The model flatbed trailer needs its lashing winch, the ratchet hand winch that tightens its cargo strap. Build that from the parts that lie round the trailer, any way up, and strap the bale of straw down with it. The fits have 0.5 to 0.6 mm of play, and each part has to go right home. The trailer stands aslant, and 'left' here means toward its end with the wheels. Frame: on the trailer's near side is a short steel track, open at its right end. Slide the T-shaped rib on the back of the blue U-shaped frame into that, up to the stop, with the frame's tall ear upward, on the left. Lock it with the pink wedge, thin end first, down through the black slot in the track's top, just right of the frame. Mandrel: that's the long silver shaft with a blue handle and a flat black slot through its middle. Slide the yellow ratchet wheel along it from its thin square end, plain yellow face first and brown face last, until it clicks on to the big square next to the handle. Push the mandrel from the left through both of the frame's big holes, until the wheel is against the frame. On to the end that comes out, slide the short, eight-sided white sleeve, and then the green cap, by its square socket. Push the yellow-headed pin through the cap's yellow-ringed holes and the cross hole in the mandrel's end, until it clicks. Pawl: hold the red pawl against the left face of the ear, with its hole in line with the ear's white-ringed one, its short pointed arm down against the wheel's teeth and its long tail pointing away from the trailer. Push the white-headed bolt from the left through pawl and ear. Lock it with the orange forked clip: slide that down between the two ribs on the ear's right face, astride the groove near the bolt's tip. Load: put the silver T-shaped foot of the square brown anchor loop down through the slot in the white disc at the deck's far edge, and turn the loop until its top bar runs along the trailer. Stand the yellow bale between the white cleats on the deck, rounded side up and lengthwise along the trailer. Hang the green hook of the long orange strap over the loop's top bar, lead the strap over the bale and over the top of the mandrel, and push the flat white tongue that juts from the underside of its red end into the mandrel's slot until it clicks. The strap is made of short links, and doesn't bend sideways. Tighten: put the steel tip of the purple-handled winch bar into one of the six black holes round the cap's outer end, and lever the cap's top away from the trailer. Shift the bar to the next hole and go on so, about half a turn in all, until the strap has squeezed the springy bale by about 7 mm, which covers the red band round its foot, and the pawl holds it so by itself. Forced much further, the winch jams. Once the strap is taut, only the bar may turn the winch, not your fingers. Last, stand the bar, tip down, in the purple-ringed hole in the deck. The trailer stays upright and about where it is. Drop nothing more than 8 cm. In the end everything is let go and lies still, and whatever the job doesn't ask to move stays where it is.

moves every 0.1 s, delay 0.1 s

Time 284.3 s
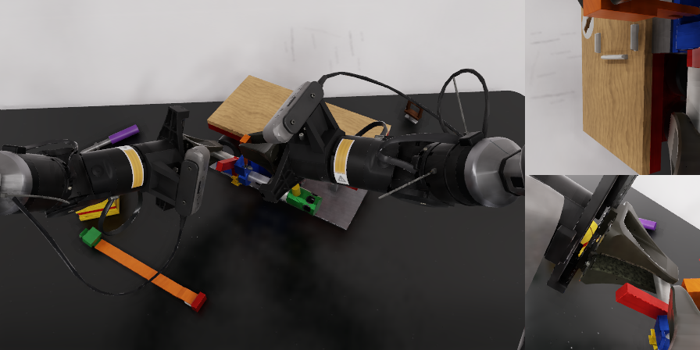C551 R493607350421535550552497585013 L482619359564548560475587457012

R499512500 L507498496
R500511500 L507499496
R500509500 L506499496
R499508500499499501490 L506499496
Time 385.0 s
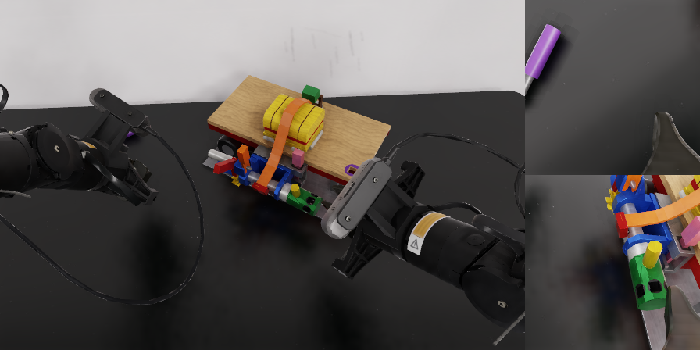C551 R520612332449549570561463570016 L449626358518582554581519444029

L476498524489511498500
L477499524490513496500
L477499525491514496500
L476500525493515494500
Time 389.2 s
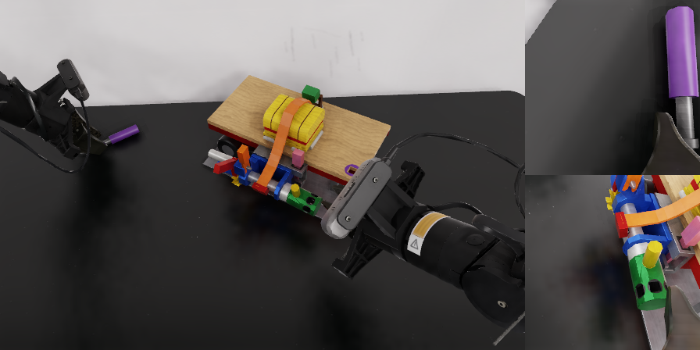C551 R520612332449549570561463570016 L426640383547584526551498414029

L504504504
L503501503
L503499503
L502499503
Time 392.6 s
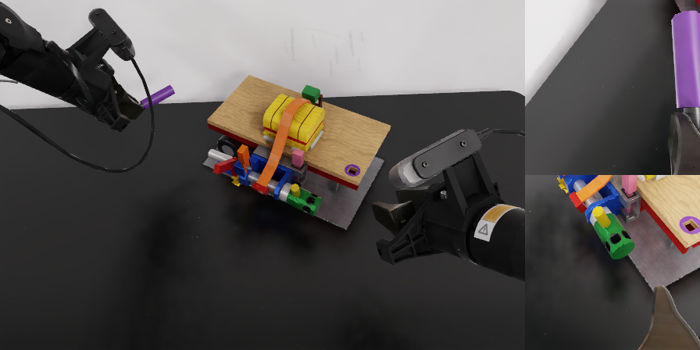C551 R536607324461565565587504548030 L453610372539582542561512422012

R502504489486506508500 L525480473507495501490
R500505488485505508500 L525482471507496500490
R499504489487504508500 L521485474507496500490
R497505488485504508500 L520487473507496500490
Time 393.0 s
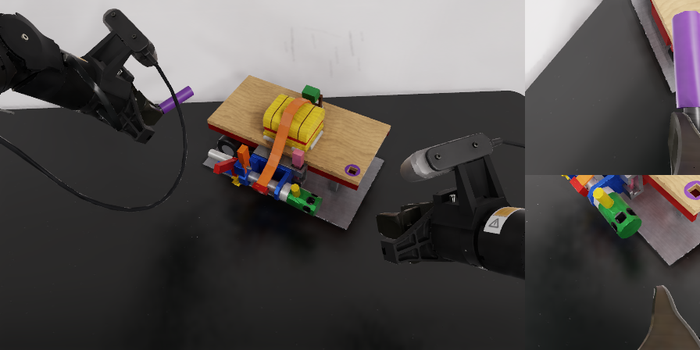C551 R536609320459571557589520540030 L463605362537579549564516425012

R495507487483505509500 L521489471507496499490
R495505490487504507500 L514491478506497499490
R494507489485504507500 L514494478506497499490
R492509488482504508500 L515495476506497499490
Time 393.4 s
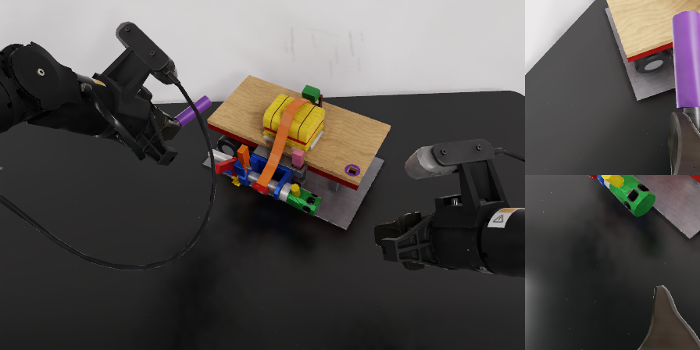C551 R535610316455575549589532533030 L469603354537576554567518428012

R489511486478505510500 L518498471507498497490
R486512485476505510500 L520500469507498497490
R485511486477504510500 L520504468507499496490
R486509487479504509500 L522506468506498494490
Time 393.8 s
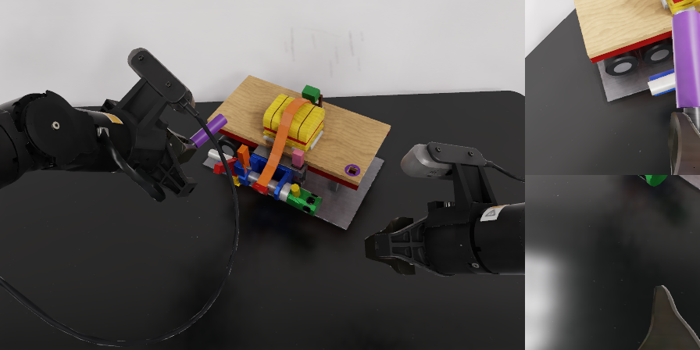C551 R531612312449579534586547520030 L477604343539572558569519430012

R489507490483503507500 L516505475505499496490
R489507492484502507500 L517507475504499494490
R489507493484502507500 L518508473504500494490
R488506493484502507500 L519511470505501494490
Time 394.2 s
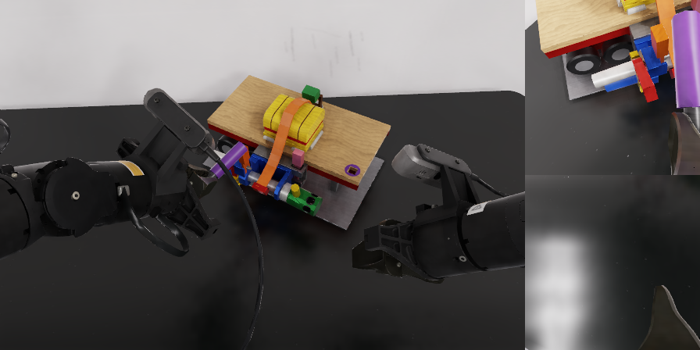C551 R527614310443579523582556508030 L483609333543568560570517431012

R487505492484501507500 L519514470504501494490
R487505493484502507500 L519515470503502493490
R488505493484502508500 L519516470502503492490
R488505494484502508500 L520516470502505492490
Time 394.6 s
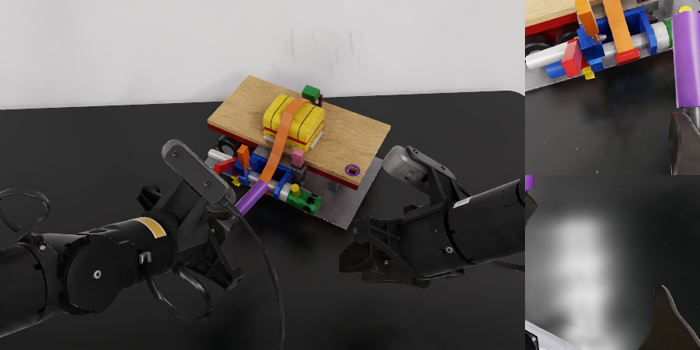C551 R523615308438577512578563497030 L489615322547565560570513430012

R488504495484502507500 L521517469501506493490
R488503496485501507500 L521520469500506494490
R489503497486501506500 L518521470499506495490
R491503497488501506500 L515519474498505495490
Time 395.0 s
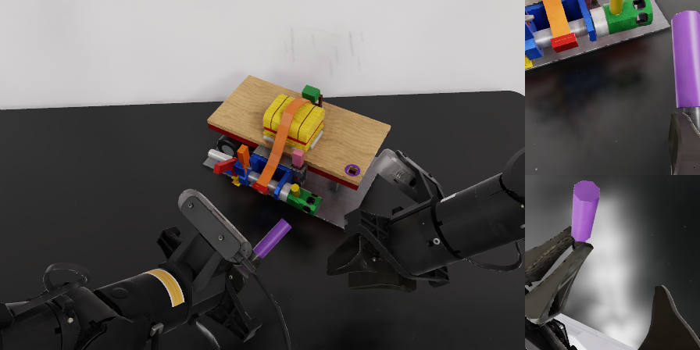C551 R519616307433574502573567486030 L496621312555562556567508426012

R493503497489501505500 L513516478499504496490
R494502498491501504500 L511512483500504497490
R494502498492501504500 L508510486500503498490
R494501498492501504500 L506509489499502498490
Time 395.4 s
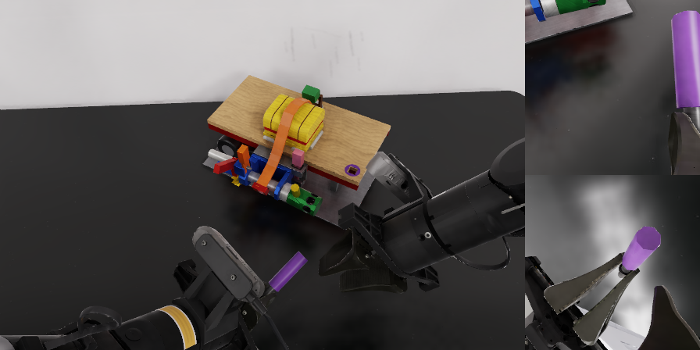C551 R517617307430571498570569480030 L500626305559561552564504423012

R495502498492501504500 L505508490
R495502499492501504500 L502506494
R495502499491501504500 L501503497
R494502499491501504500 L499502499
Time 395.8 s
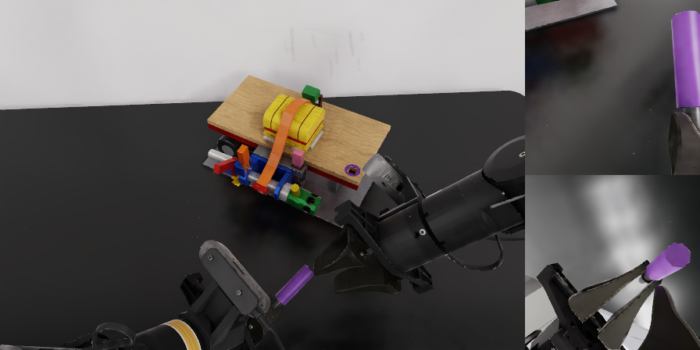C551 R516617307427569494567569475030 L501628303561561551563503422012

R494502499491501504500
R495502499491501504500
R495503499491501504500
R495503499492501504500
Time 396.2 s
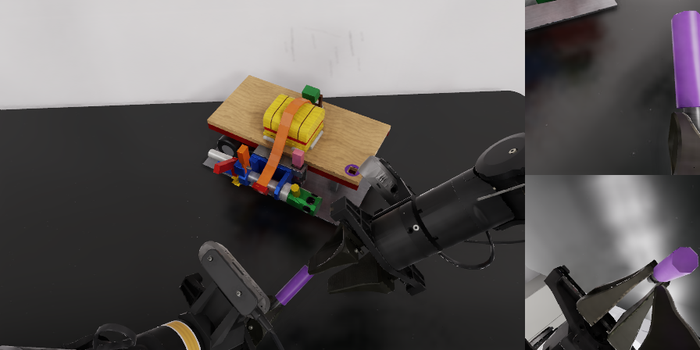C551 R514618307425566490565569469030 L501628303561561551563503422012

R495502499492501504500
R496501499494500503500
R497501499495500502500
R499500499496500502500
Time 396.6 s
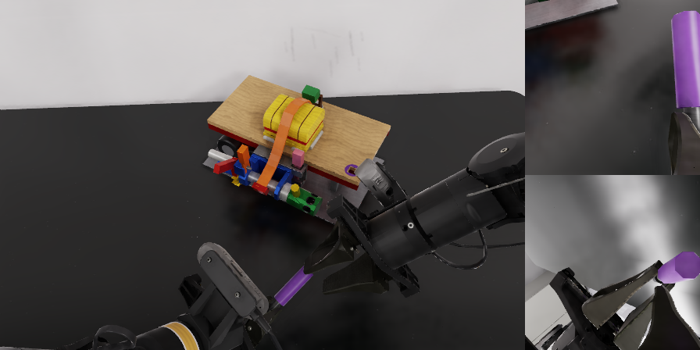C551 R513619307424564488563569466030 L501628303561561552563503423012

R499500499496500502500
R499500498496500502500
R499500498497500501500
hold
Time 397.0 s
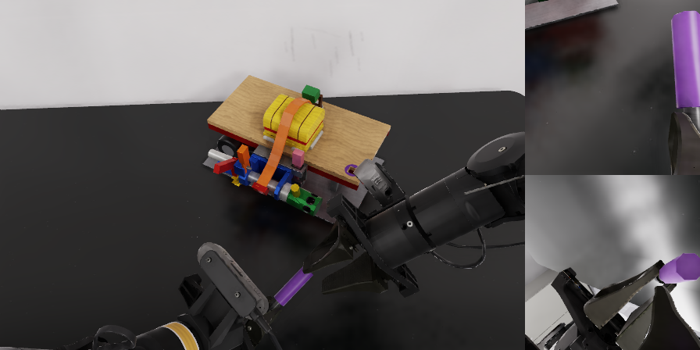C551 R513619307423563487563569464030 L501628303561561552563503423012

hold
hold
hold
hold
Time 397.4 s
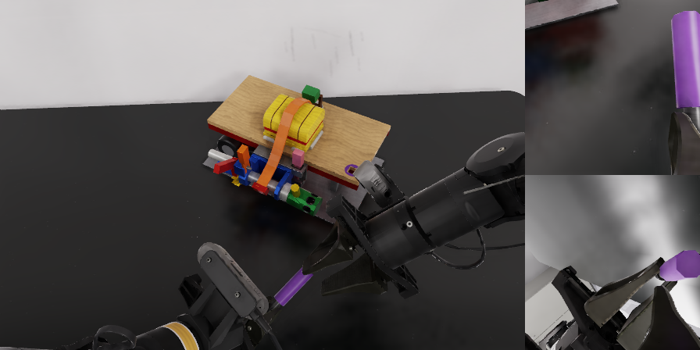C551 R513619307423562486562569463030 L501628303561561552563503423011

R498501500
R497503500501499500500
R493506500
R489509499502497499500
R486511498502498499500
R486512499503498499500
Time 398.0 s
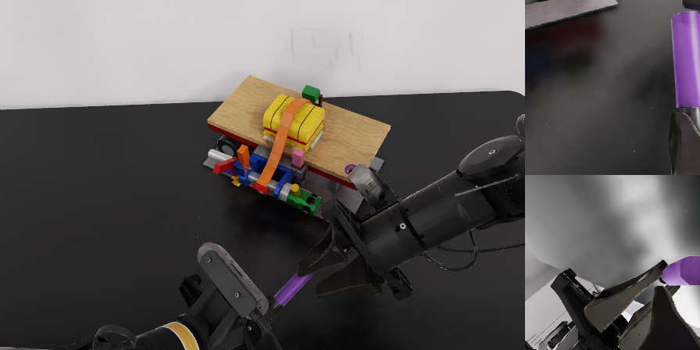C551 R510621306423562485563569463030 L501628303561561552563503423011

R489510500503499499500
R491509501503500499500
R492508501
R492508500
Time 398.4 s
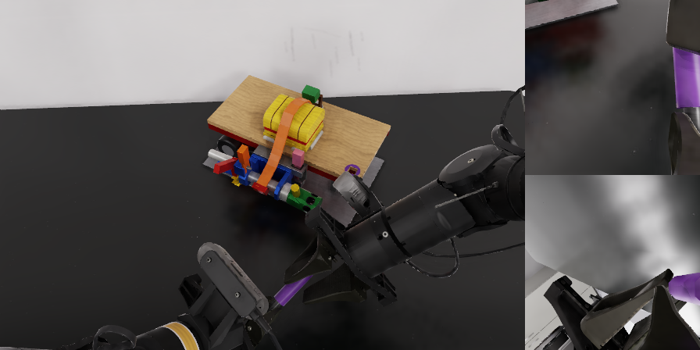C551 R507623306423562485563569463030 L501628303561561552563503423011

R493508500
R494507499
R494507499
R496506500
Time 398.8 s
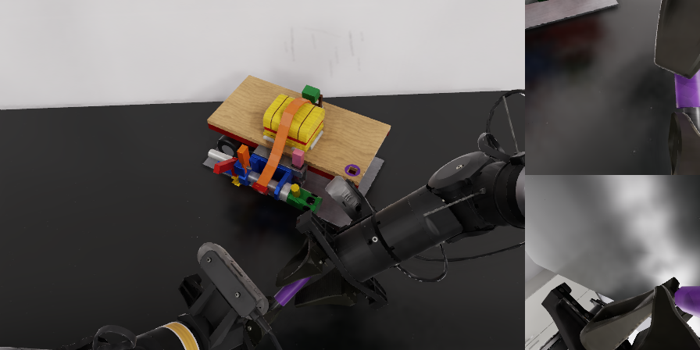C551 R505625306423562485562569463030 L501628303561561552563503423011

R498505500
R500503501
R500502500
R500502500
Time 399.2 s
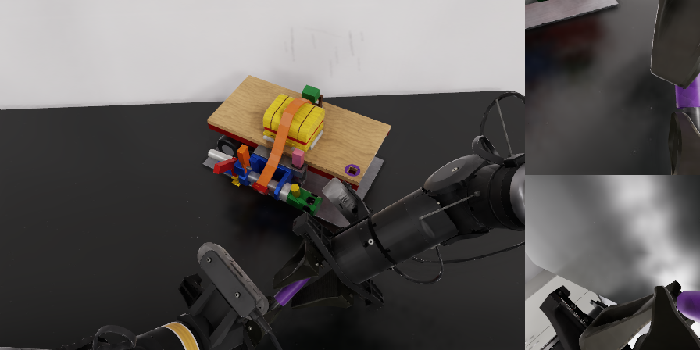C551 R505625306423562485562569463030 L501628303561561552563503423011

R500503500
R500502500
hold
hold
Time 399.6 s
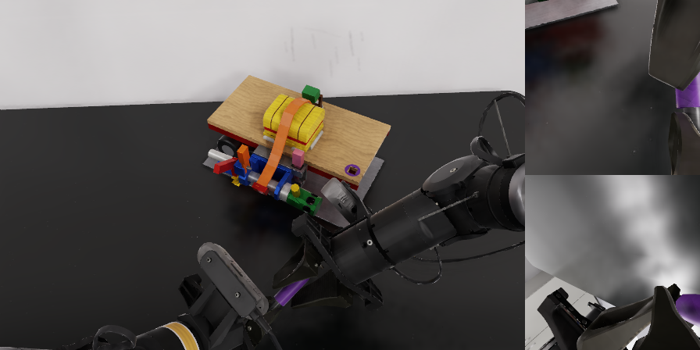C551 R504626306423563486563569465030 L501628303561561552563503423011

hold
R500500499500499500469
R500500499500500500470
R500500499500500500484
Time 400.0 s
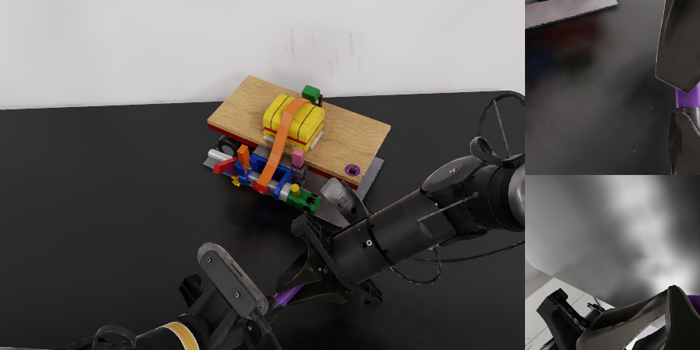C551 R504626306424563486563569465014 L501628303561561552563503423011

R500500499500500500486
R500500499500500500486
R500500499500500500486
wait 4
L500499500500501500514
L500499500500501500511
L500499500500500500509
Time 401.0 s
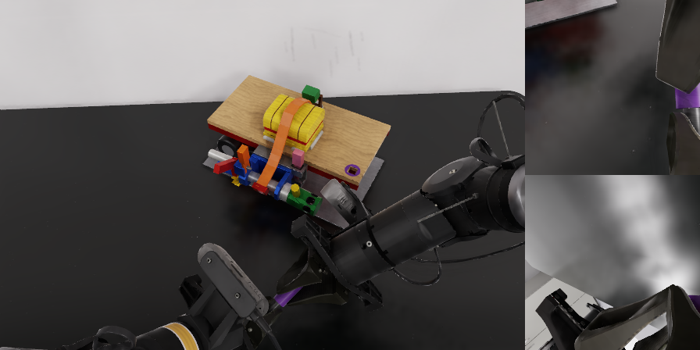C551 R504626306424563486563569465014 L501628302561561551562503422022

hold
hold
hold
R501497502501498500490 L497497500
R501496503503497499490 L495495498
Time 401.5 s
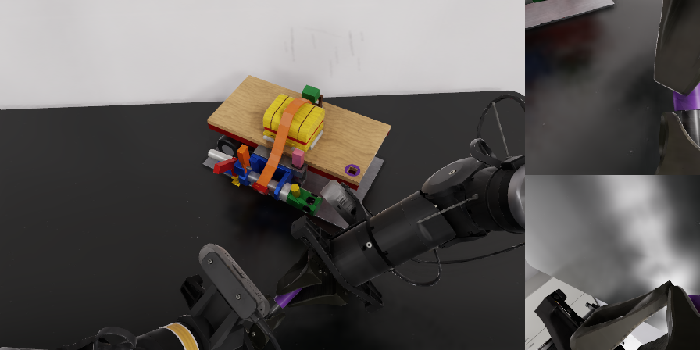C551 R504626306424563486564569465014 L501628302561561551562503422022

R501491505507493498490 L489490495
R500486508511489497490 L483486492500498500500
R501483511514487496490 L474481497499495500500
R501483511515485496490 L468477503499492500500
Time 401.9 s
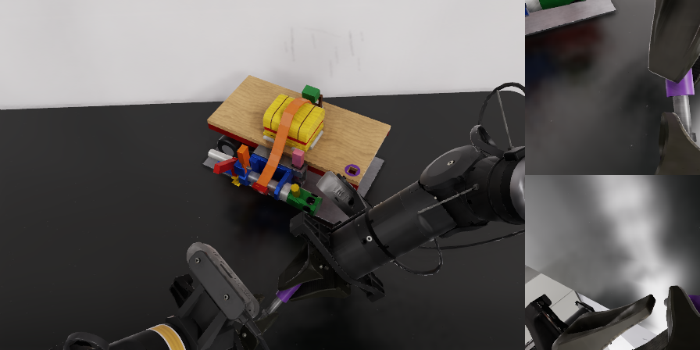C551 R505624308427567486568570478014 L497623301561559552564503423022

R501487507511488497490 L475483505499493501500
R501488505509489497490 L474484507498493501500
R501488505509489497490 L471483511496492500500
R501487507511488496490 L467478514496490499500
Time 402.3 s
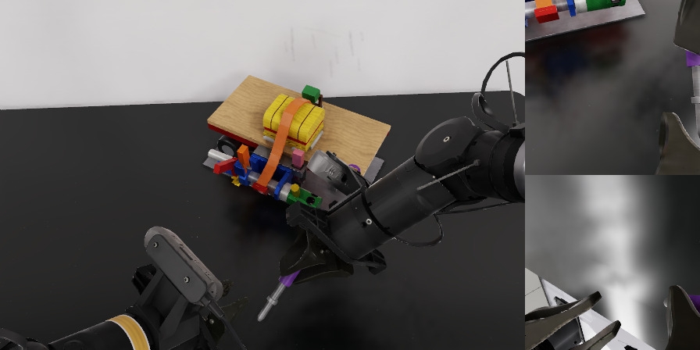C551 R506621311432572486573568496014 L488617304556561557571501429022

R501486508512487496490 L467474511494491498500
R502486508513487496490 L467471508493493497500
R502488507511488496490 L472475504493496497500
R502488508513487496490 L479472499492501494500
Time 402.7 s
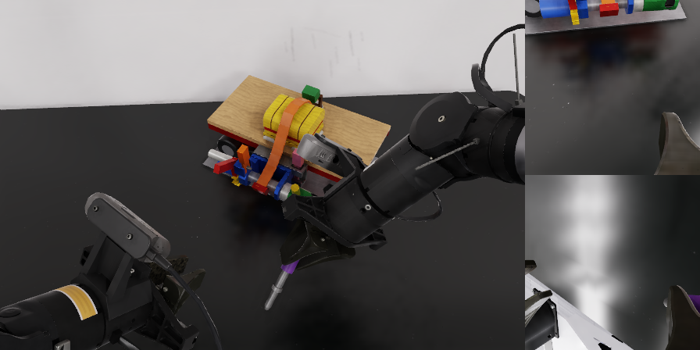C551 R506617314437576487575565514014 L476609308550564559578496438022

R502486510515485495490 L485468495490505490500
R503485512517483494490 L492463496490509486500
R503484512518482494490 L498461498492512483500
R503485513518482494490 L502461503496513481500
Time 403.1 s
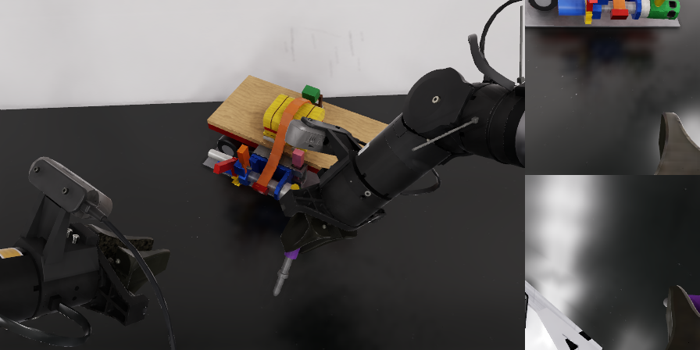C551 R507614317443582490575556536014 L471598308560563550574479436022

R503486513518482494490 L502463508498513481500
R503487513518482494490 L501472509499511484500
R504487513519483494490 L501479508500508487500
R504488514519483494490 L502488503499505492500
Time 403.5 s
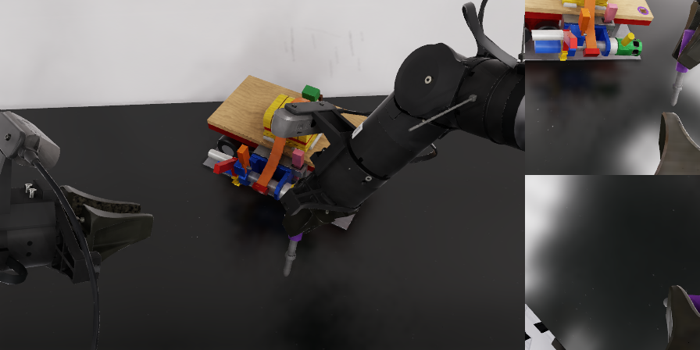C551 R508610321450586496568543559014 L470589311574552542563466430022

R503488515519483494490 L502493501500503496500
R503488515519483494490 L502496500499502498500
R503488515519483494490 L502498500
R503488516519483494490 L502498500
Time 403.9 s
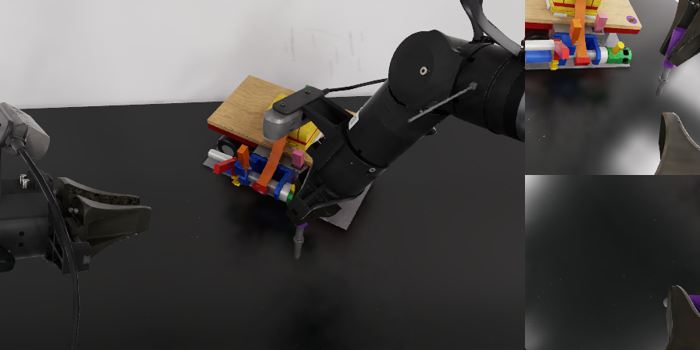C551 R510608324456590502557526578014 L470587311576550541561465429022

R502488518520483494490 L502499500
R501488519521483494490 L502499500
R501488519521483495490
R501489520521484495490
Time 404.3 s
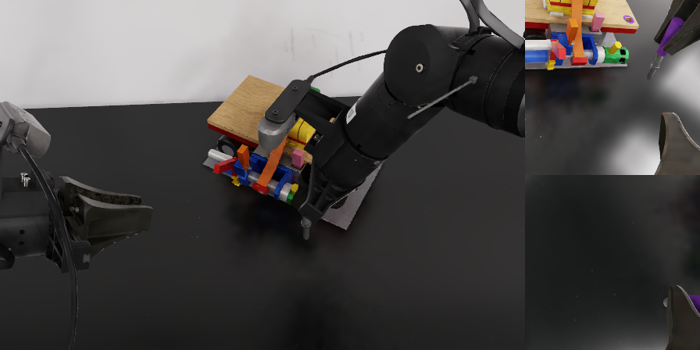C551 R511607327461592511542507591014 L471587311577550540560464429022

R501489520521484495490
R501491519520484495490
R501493518518485496490
R501496513513490497490
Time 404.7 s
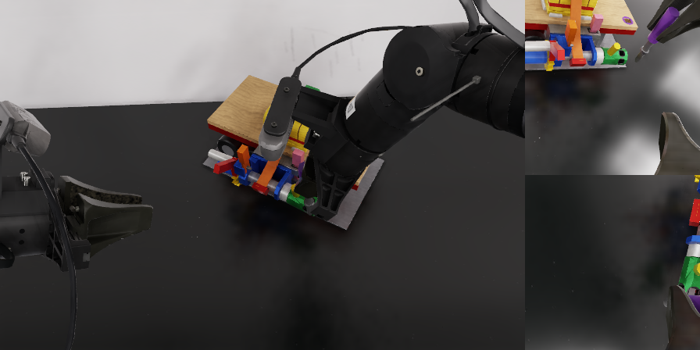C551 R511605332463590521524487596014 L471587311577550540560464429022

R501500510509494498490
R502502509507496498490
R502503509507496499490
R501504508506498499490
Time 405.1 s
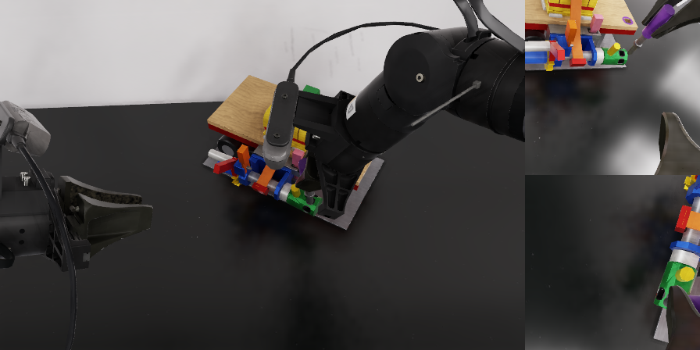C551 R511606334463590525517480597014 L471587311577550540560464429022

R501505507504499500490
R501502506
R500500505
R500500505
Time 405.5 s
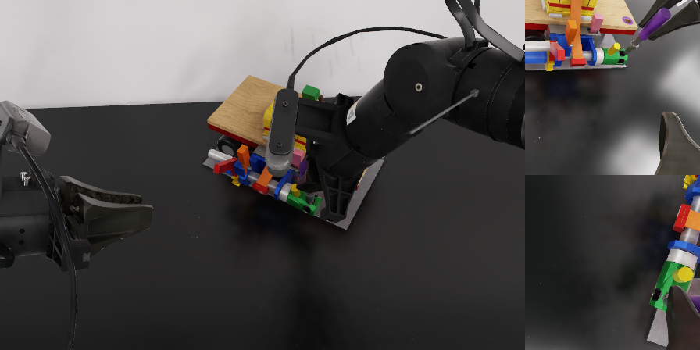C551 R512607334463589526515478596014 L471587311577550540560464429022

R500499505
R500499505
R500499505
R500500504
R500500503
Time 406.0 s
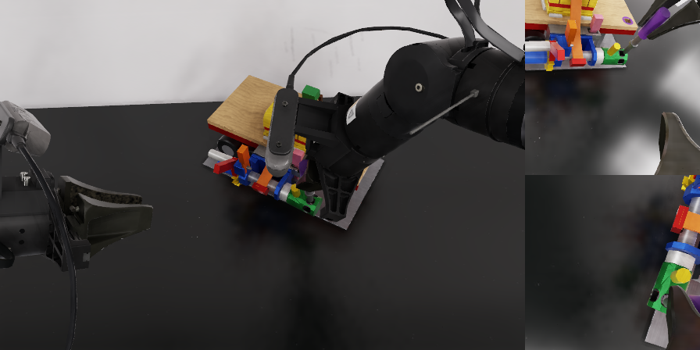C551 R511607335463589527516477596014 L471587311577550540560464429022

R501500502
R501501501
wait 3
R501502500501501498490
R502502499503502496490
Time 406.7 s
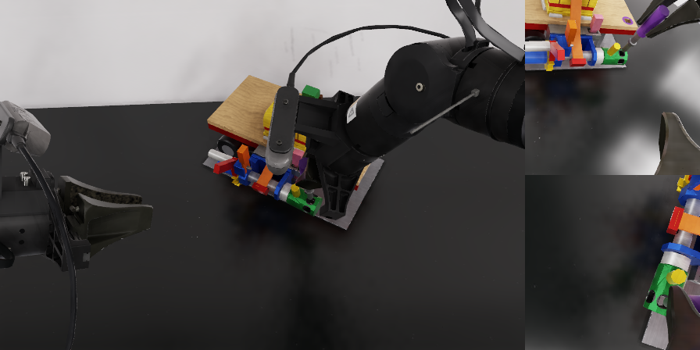C551 R512606336463589528516476596014 L471587311577550540560464429022

R501502498503502497490
R500501497
R499499497
R498497497
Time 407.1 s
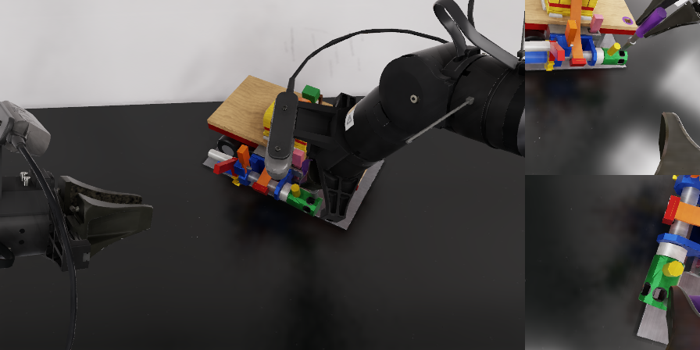C551 R513608336467589531517473595014 L471587311577550540560464429022

R498497497
R498497497
R499498497
R499498498
